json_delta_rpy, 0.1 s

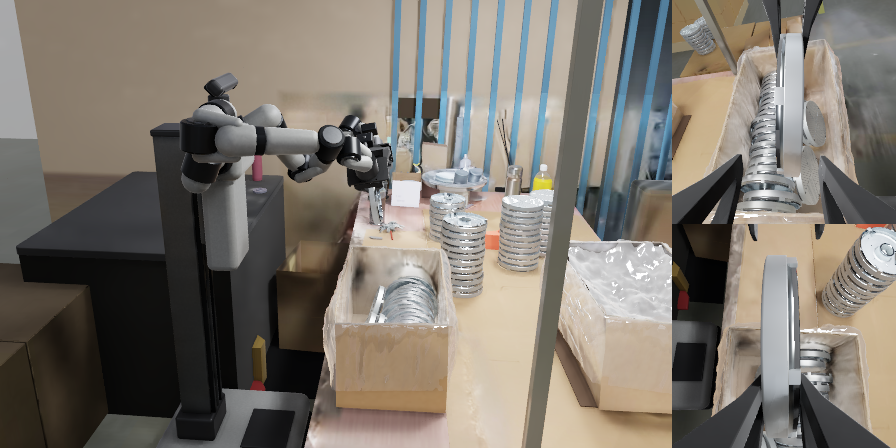R 423 -161 430, 14 70 -70, 98 -2 18, 20. L 428 -33 431, 9 -90 -42, -98 -1 -18, 48. Camera 467 -1694 889, -9 94 -34, 100 9 0

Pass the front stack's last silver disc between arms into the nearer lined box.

{"right": {"grip": 0.00}, "left": {"position": {"x": -0.2, "y": -0.3, "z": 0.5}, "grip": 0.55}}
